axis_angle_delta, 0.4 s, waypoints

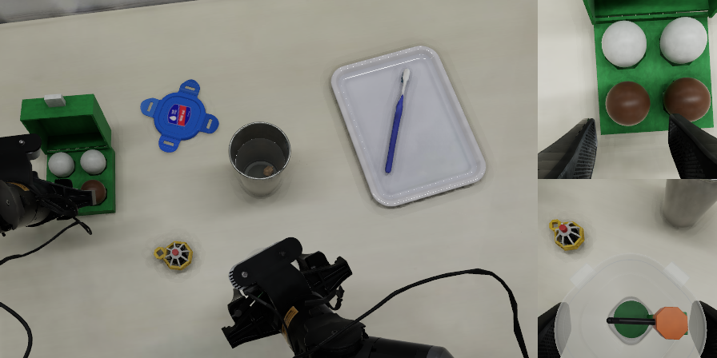R 202 1 155, 51 24 -83, 39 -92 -3, 79. L 373 303 77, 34 -2 -94, -5 -100 0, 48. Camera 90 17 914, 31 -4 -95, -13 -99 0

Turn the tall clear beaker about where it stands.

right position: 0.6 -0.4 0.1; rotation: -0.03 -0.04 -1.00 21.1; gripper: 7.4
left gripper: 4.7
